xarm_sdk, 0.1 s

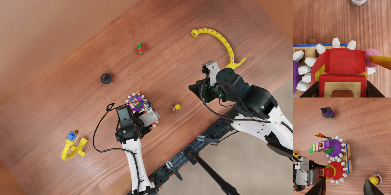R 244 -155 367, 59 34 -73, -12 -86 -50, 35. L 255 61 138, -6 -49 -87, -100 5 4, 31. Camera 253 65 1273, 7 -6 -100, -61 -79 0
right.set_servo_cartesian([244.5, -154.6, 367.1, -145.8, -27.8, -25.3])
right.set_gripper_position(330)
left.set_servo_cartesian([255.3, 61.0, 138.1, 177.6, -29.5, -91.9])
left.set_gripper_position(290)

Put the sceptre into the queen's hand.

right.set_servo_cartesian([245.3, -156.2, 364.3, -146.7, -27.6, -25.4])
right.set_gripper_position(321)
left.set_servo_cartesian([253.7, 65.0, 133.1, 179.6, -30.0, -92.9])
left.set_gripper_position(0)
